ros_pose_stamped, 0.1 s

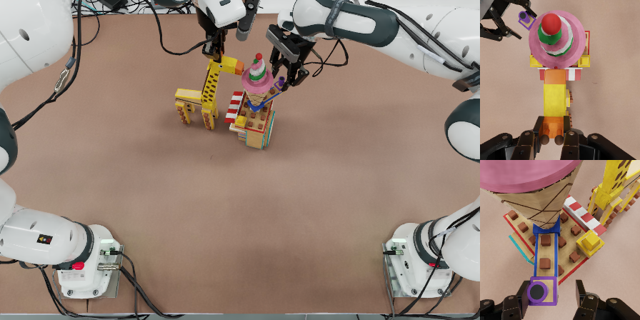R 481 -90 220, -27 33 -90, 82 58 -3, 57. L 445 87 399, 0 0 -100, -96 27 0, 26. Camera -89 23 1038, 35 1 -94, 0 -100 -1
right_pose: {position: {x: 0.4809, y: -0.0899, z: 0.2196}, orientation: {x: -0.451, y: -0.865, z: -0.088, w: 0.203}}
right_gripper: {position: 0.0565}
left_pose: {position: {x: 0.4449, y: 0.0868, z: 0.3990}, orientation: {x: -0.602, y: 0.798, z: 0.000, w: 0.002}}
left_gripper: {position: 0.0257}

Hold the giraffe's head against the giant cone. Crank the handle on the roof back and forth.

right_pose: {position: {x: 0.4956, y: -0.0779, z: 0.2067}, orientation: {x: -0.395, y: -0.893, z: -0.054, w: 0.209}}
right_gripper: {position: 0.0560}
left_pose: {position: {x: 0.4450, y: 0.0867, z: 0.3989}, orientation: {x: -0.602, y: 0.798, z: 0.000, w: 0.003}}
left_gripper: {position: 0.0000}
